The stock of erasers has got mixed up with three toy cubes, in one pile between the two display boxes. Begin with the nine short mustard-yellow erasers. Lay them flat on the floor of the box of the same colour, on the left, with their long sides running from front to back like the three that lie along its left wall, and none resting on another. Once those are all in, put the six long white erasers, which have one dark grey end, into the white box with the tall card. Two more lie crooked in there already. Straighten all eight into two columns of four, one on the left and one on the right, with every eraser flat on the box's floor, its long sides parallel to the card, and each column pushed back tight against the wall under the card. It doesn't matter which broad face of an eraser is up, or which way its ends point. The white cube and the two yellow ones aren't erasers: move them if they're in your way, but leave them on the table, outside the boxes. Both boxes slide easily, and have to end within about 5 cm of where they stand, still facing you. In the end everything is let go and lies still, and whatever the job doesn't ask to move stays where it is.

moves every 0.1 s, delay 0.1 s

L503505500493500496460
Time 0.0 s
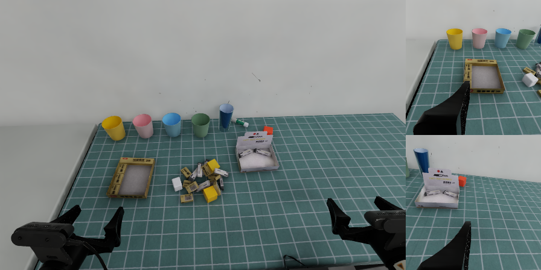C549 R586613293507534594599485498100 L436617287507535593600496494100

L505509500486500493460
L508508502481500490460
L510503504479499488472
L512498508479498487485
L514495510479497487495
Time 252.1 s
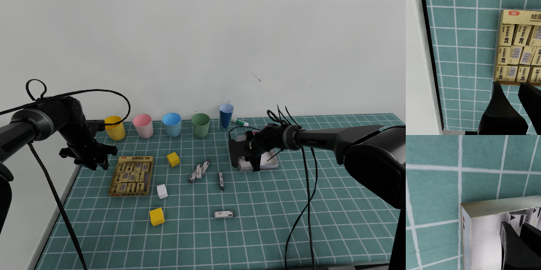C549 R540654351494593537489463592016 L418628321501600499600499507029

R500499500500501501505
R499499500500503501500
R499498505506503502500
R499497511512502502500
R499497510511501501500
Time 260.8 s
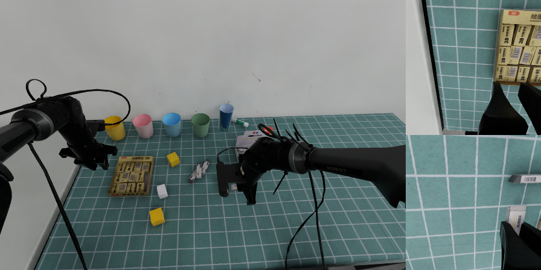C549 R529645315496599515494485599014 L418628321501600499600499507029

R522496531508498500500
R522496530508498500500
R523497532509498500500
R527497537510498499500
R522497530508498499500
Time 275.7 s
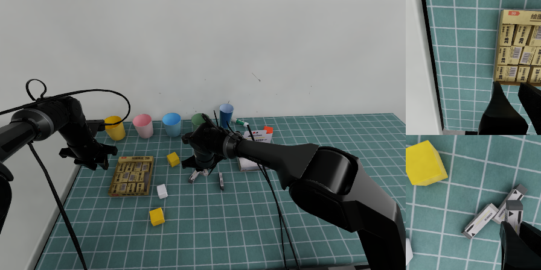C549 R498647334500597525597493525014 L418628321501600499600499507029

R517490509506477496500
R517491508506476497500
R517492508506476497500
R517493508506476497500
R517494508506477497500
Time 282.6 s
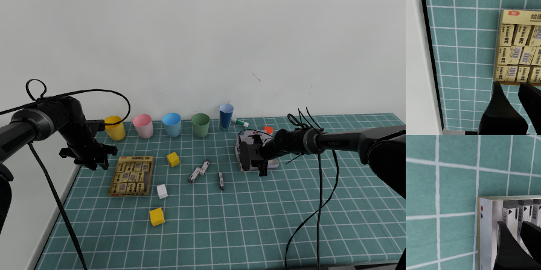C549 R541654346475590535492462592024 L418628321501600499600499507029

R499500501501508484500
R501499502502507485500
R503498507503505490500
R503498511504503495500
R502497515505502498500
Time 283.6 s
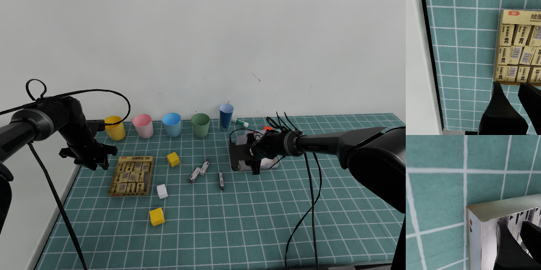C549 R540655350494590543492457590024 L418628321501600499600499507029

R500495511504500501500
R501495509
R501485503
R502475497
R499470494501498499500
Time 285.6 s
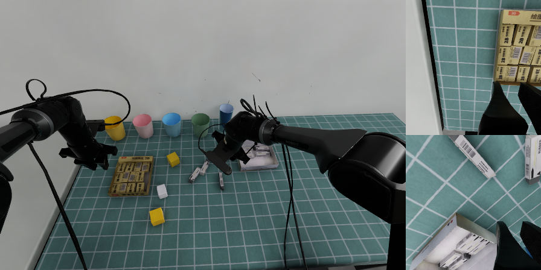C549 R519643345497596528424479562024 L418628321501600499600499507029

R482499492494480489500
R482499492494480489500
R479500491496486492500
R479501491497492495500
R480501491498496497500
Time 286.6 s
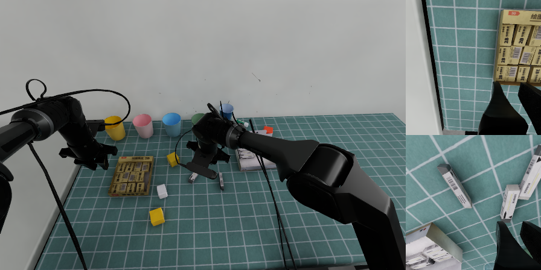C549 R502645340502598520408494538024 L418628321501600499600499507029

R494499497
R496498498
R497498498
R497498498
R499498498
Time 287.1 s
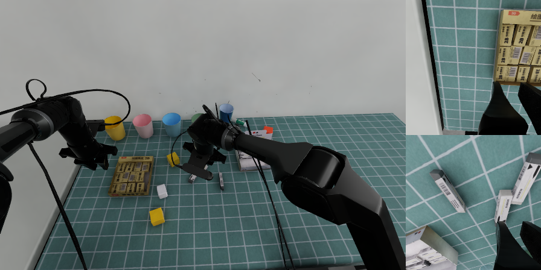C549 R500645339503598520407495537024 L418628321501600499600499507029

R500498498
R501497499
R502497499
R502497499
R502498500
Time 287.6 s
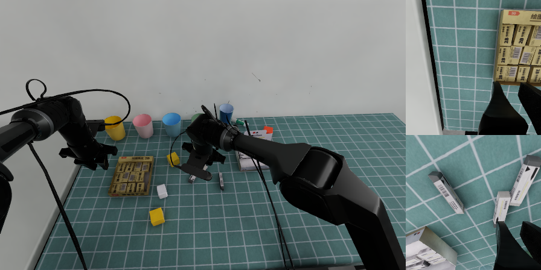C549 R500645339503598520407495537024 L418628321501600499600499507029

R501498500
hold
hold
hold
R501508502500500499507
R501514504499500498507
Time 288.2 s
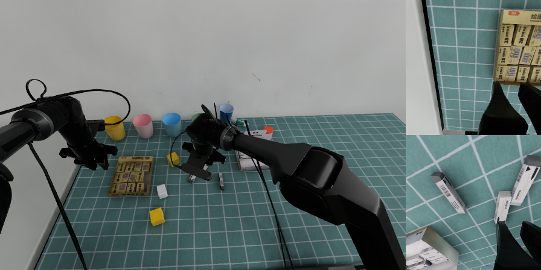C549 R500645339504598519408496538025 L418628321501600499600499507029

R502518505
R503518506
R503514505499500499500
R501511506
R501510507
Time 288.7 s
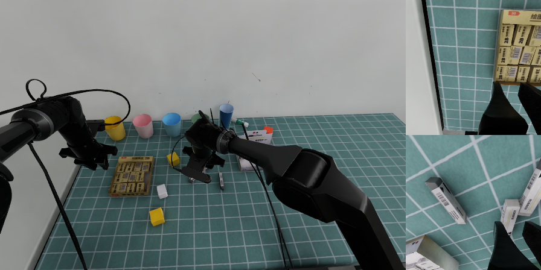C549 R500651339506598517408499538030 L418628321501600499600499507029

R501510506500500500500
R501510506
R501508506
R500505505
R500503504
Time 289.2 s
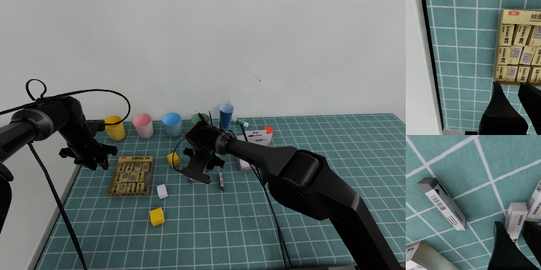C549 R501655340507598516408501539030 L418628321501600499600499507029

R499501504
R499501504
R500501504
R500501503
R500501503
R500501502
hold
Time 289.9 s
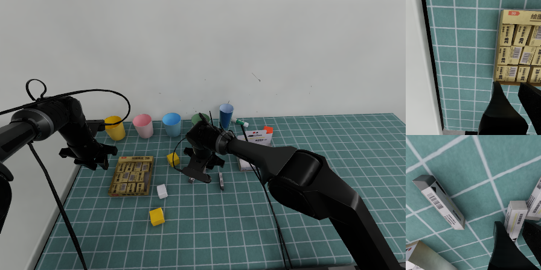C549 R501655340507598517408500539030 L418628321501600499600499507029

hold
hold
hold
R500501500500500499479
R500501499500500499479
R500500500500500499488
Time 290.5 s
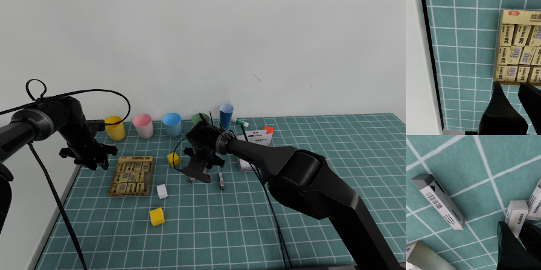C549 R501655341507598517408500538015 L418628321501600499600499507029

R500499500500500499494
R499499500500500500495
R500500500500500500495
R502489499
R504477498501502500490
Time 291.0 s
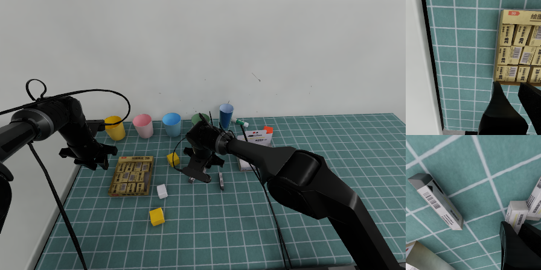C549 R500655341506598517408499538014 L418628321501600499600499507029

R513473499503509502490
R522471500505516504504
R529476503506522505500
R532481507507524505500
R533485508508524506500
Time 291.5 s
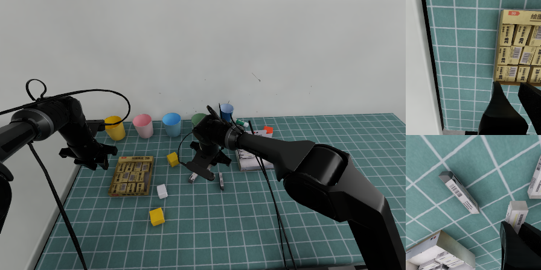C549 R507647340507598519415496553014 L418628321501600499600499507029

R533488508508523506500
R533492508509523506500
R533494508509522506500
R534495507509522506500
R534495508508522506500
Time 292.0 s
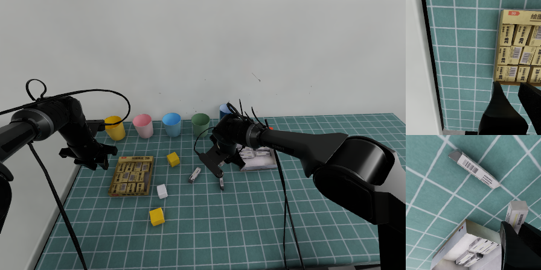C549 R521645342509596526436485576014 L418628321501600499600499507029

R534496508508523506500
R534496508508523507500
R534496507509522507500
R534495507509522506500
R533496507509522506500
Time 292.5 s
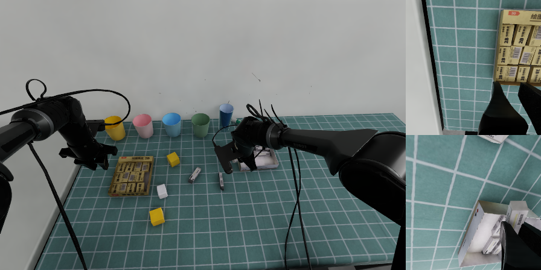C549 R535645344512594532464474590014 L418628321501600499600499507029

R533496507508522506500
R533498507507516505500
R532499506505511504500
R528499505504506503500
R522498505503504502500
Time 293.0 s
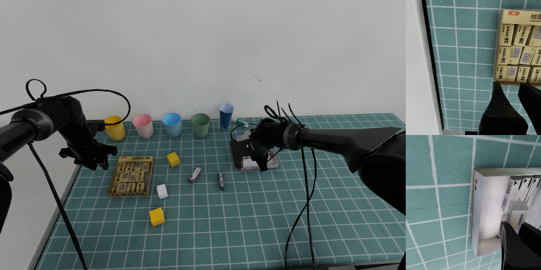C549 R548645346515592536487466593014 L418628321501600499600499507029

R517497504503503502500
R514497503503502502500
R512498502502502501500
R510498502
R509497502
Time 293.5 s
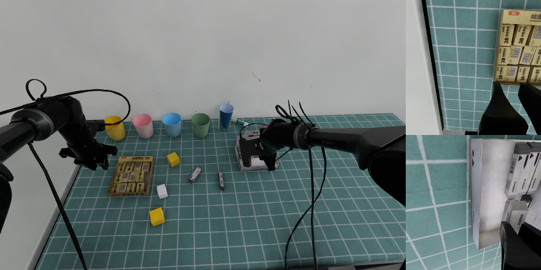C549 R555646347516592537491464593014 L418628321501600499600499507029

R510498502
R510498502
R507497502
R503497501
R501497501
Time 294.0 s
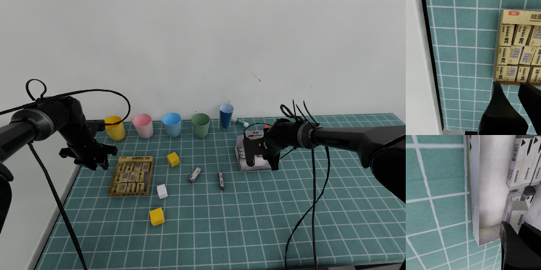C549 R558646348516592536493464593014 L418628321501600499600499507029

R500497500
R500496500
R501496500
R501497500
hold
hold
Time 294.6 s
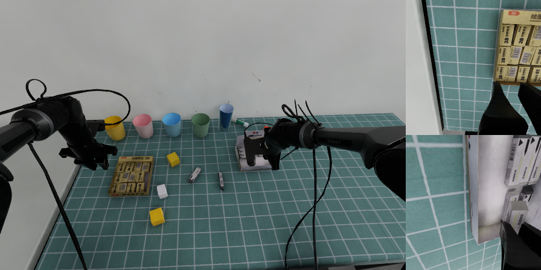C549 R558646348515591537492463593014 L418628321501600499600499507029

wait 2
R501503501
R501506501
R502508501
R503511500500500501500
R503513499
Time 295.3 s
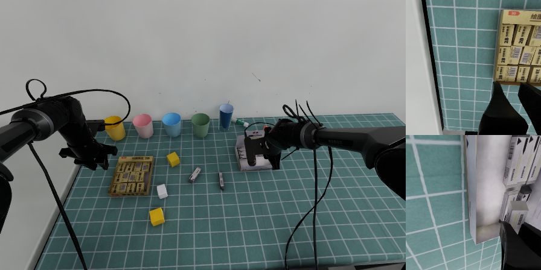C549 R558646348515591539491462592014 L418628321501600499600499507029

R503515499
R503515499
R503514499
R502514499
R501514499
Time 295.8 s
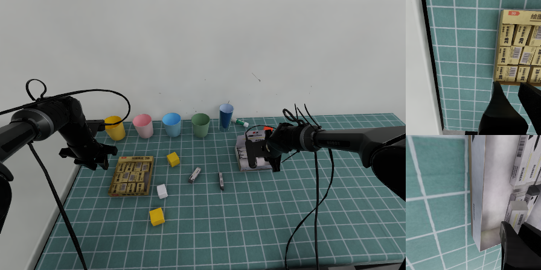C549 R559649348514591539491462592014 L418628321501600499600499507029

R501515499
R501514498
R501511498
R501508498
R500506499
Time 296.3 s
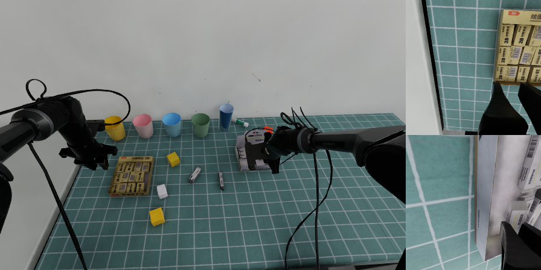C549 R559652349514591539491461592014 L418628321501600499600499507029

R500506498
R500505499
R500503499
hold
hold
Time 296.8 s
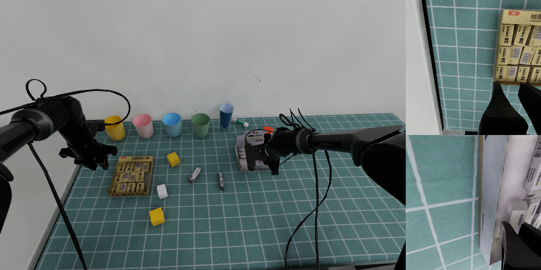C549 R560654348514591538492463592014 L418628321501600499600499507029

hold
R500500500500500500514
R500499500500500500510
R499500500500497507505
R498500501499493513500
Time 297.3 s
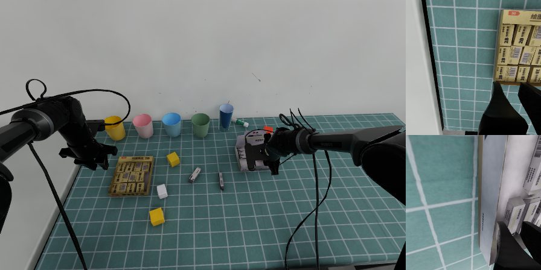C549 R560654348514591538492462592024 L418628321501600499600499507029

R498499500499492515500
R497496501500493514500
R497495505502496509500
R497495510505498506500
R497494514506500503500
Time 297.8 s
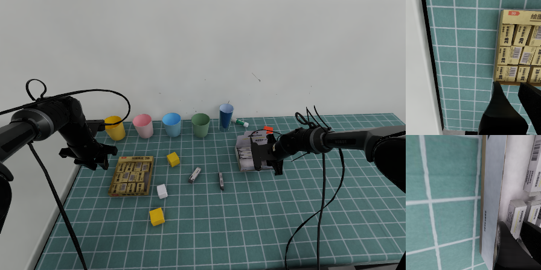C549 R559655349495593538491462592024 L418628321501600499600499507029

R498495515506500502500
R499496515506500501500
R499496517507500501500
R499496516506501501500
R499495514505501501500
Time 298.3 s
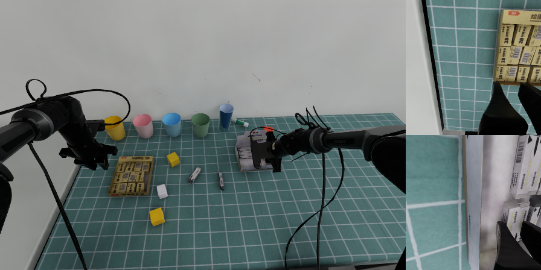C549 R558655353494590544491456589024 L418628321501600499600499507029

R499495510503501501500
R500496507
R500486501
R501476496
R497472493501499500500
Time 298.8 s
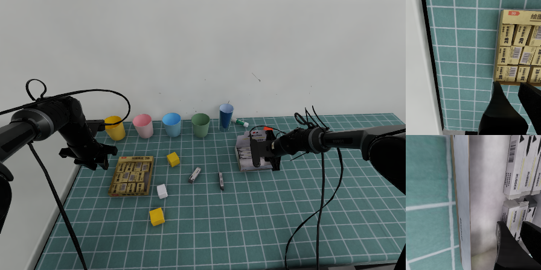C549 R558653354494589545491454588024 L418628321501600499600499507029

R494474490500498500500
R480484486496491498500
R468491483494485497500
R469495486494486497500
R466494489495485498500
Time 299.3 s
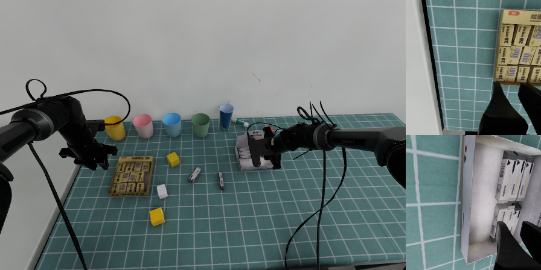C549 R553647350491590542481457588024 L418628321501600499600499507029

R462494489495485497500
R467495490495486497500
R465498488494485497500
R462499486493484497500
R468499488494486497500
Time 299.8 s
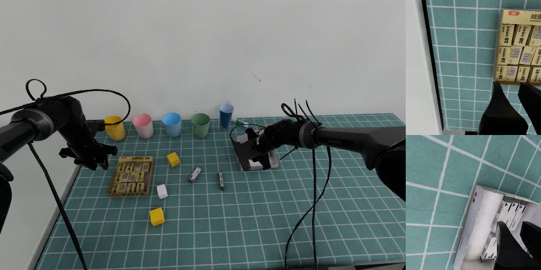C549 R538645346487593534460464584024 L418628321501600499600499507029

R465499486494485497500
R462499485493483497500
R467498487494486497500
R465498486493485497500
R463498485493483496500
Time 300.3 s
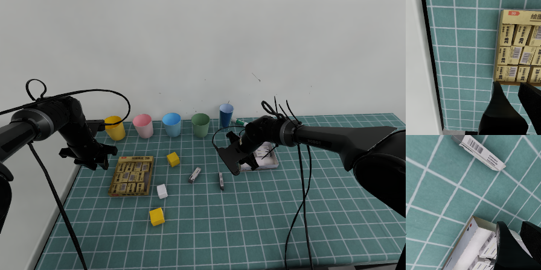C549 R526645342485596525443471577024 L418628321501600499600499507029

R468498487494485497500
R465498484493484497500
R463498483492483497500
R468498486493486497500
R466498484493485497500
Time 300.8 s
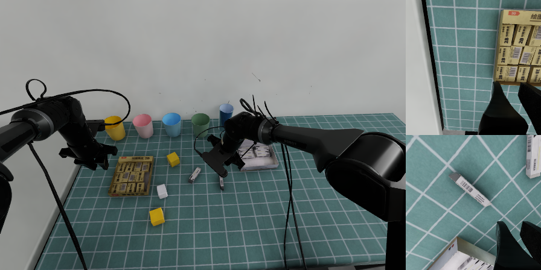C549 R512645338486598516427479565024 L418628321501600499600499507029

R467498484493485497500
R468498484493485497500
R472497485495489498500
R477497487496494499500
R481497489497497500500
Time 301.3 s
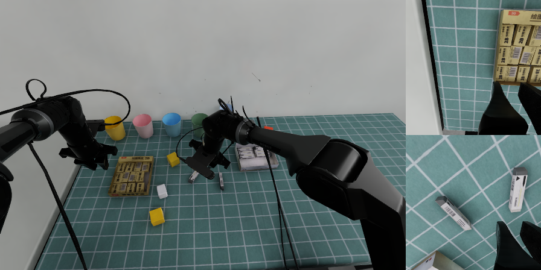C549 R500645335488599507416486552024 L418628321501600499600499507029

R485497490
R487498491
R489498492
R489497492
R490497493
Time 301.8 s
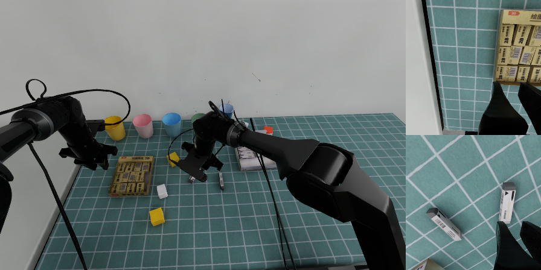C549 R494645332488599506415486551024 L418628321501600499600499507029

R490497493498499500500
R493497494
R495497495
R497497495
R498497495
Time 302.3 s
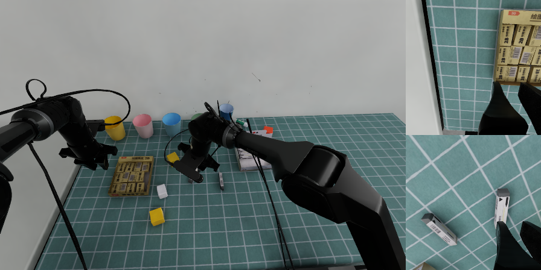C549 R492645332487599506415486550024 L418628321501600499600499507029

R498497495
R499497496
R499497497
R498498498
R499499498
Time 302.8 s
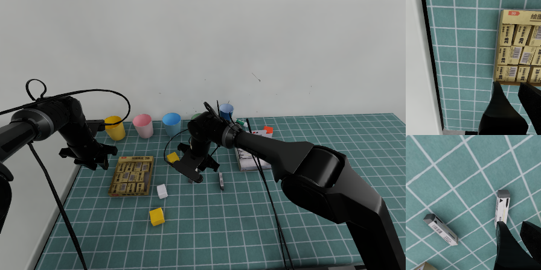C549 R492645331488599505415487550024 L418628321501600499600499507029

hold
hold
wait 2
R499508500500500499508
R498515500500500499508
R498519501500500500505
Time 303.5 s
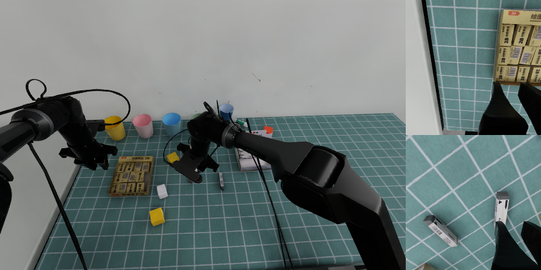C549 R491645330488599504415488550028 L418628321501600499600499507029

R498519502
R498517502
R498515502
R499514502
R499513501
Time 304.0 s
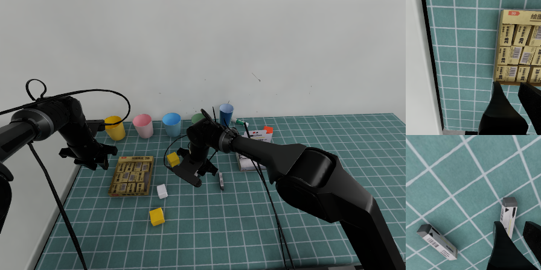C549 R491651330488599504414488550031 L418628321501600499600499507029

R499513501
R499512501
R499509501
R499506501
R499504501
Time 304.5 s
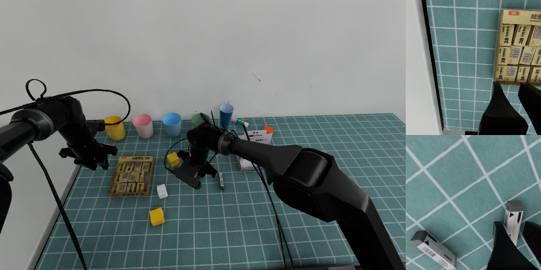C549 R491654330488599504414488550031 L418628321501600499600499507029

R499504501
R499503501
R500503500
hold
hold
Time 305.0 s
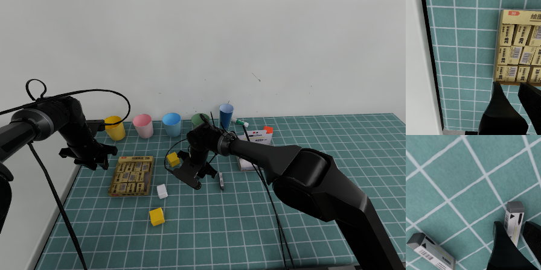C549 R491655330488599504415488550031 L418628321501600499600499507029

hold
hold
R500499500500500499478
R500499500500500499478
R500499500500500500488
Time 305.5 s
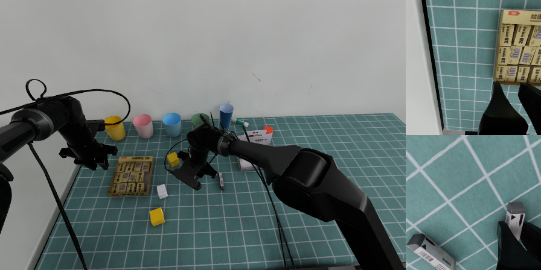C549 R491655330488599504414488550018 L418628321501600499600499507029

R499498502500500500494
R499499502500500500495
R500499501500500500495
R504488501500503500490
R508477501501505500490
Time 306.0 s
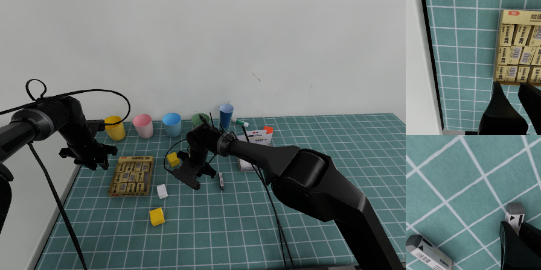C549 R490655331488599504415487550014 L418628321501600499600499507029

R516469504503512502490
R523466506504518503490
R529470509505522503490
R532474513507524503490
R535480515507524504490
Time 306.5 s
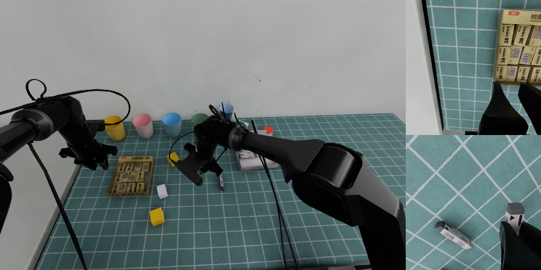C549 R498644331488599510428484568014 L418628321501600499600499507029

R536484516508524504490
R538490517508524505490
R539493517508524504490
R540495517508523504490
R540496517508523504490
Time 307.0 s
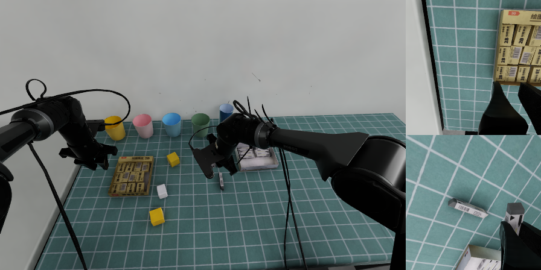C549 R513641335489597522455476586014 L418628321501600499600499507029

R540497517508523505490
R540497517508523505490
R541500517507519504490
R539502516506515503490
R534503514505511503490
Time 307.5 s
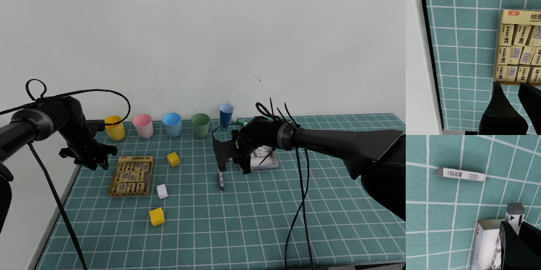C549 R529642341494595532483468593014 L418628321501600499600499507029

R528503512505508502490
R521501510505506502490
R517501508504503501490
R514501507503501501490
R512501506
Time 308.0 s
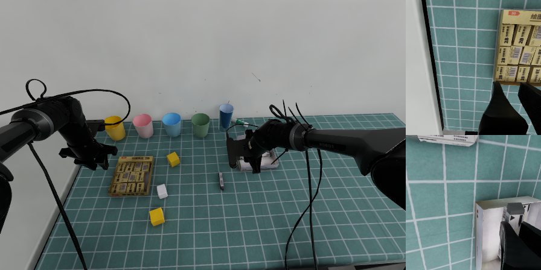C549 R538645343495594535492465593015 L418628321501600499600499507029

R510500506
R509500505
R509501505
R509502504
R507501503
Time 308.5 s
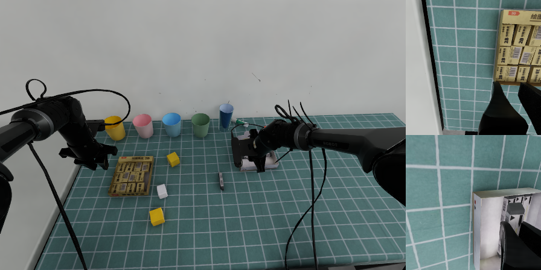C549 R541646345495593536491464593015 L418628321501600499600499507029

R504501502
R502500502
R501499502
hold
R501499501
